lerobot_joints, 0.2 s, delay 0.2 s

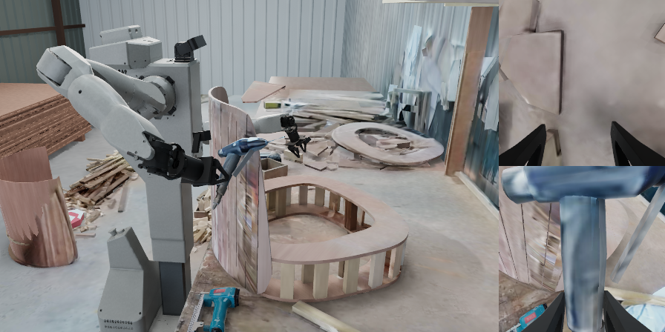R joints -35 -122 66 86 -85 33 72, 362 -688 456, 57 67 -47, 82 -51 26, 31. L joints 7 39 11 -82 -44 31 69, 580 622 100, 40 12 -91, -61 -70 -37, 55. Camera 560 -1745 881, -11 93 -34, 99 12 0
{"right_j1.pos": -34.5, "right_j2.pos": -122.3, "right_j3.pos": 65.6, "right_j4.pos": 86.5, "right_j5.pos": -84.8, "right_j6.pos": 33.2, "right_j7.pos": 71.7, "right_grip.pos": 34, "left_j1.pos": 7.1, "left_j2.pos": 39.2, "left_j3.pos": 10.7, "left_j4.pos": -81.5, "left_j5.pos": -43.8, "left_j6.pos": 30.9, "left_j7.pos": 69.1, "left_grip.pos": 61}

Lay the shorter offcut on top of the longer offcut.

{"right_j1.pos": -36.0, "right_j2.pos": -124.5, "right_j3.pos": 64.0, "right_j4.pos": 87.9, "right_j5.pos": -86.3, "right_j6.pos": 32.6, "right_j7.pos": 73.1, "right_grip.pos": 0, "left_j1.pos": 10.1, "left_j2.pos": 44.0, "left_j3.pos": 10.9, "left_j4.pos": -74.6, "left_j5.pos": -43.6, "left_j6.pos": 30.9, "left_j7.pos": 75.4, "left_grip.pos": 62}
